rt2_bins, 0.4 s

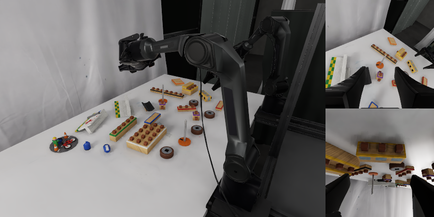R 333 -326 82, 45 54 -71, -78 63 -2, 99. L 470 97 275, 42 -80 -42, -76 -56 32, 48. Camera -47 715 497, 50 -73 -47, -83 -56 0

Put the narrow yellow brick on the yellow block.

0 130 130 119 131 130 124 0 128 128 128 128 128 128 129
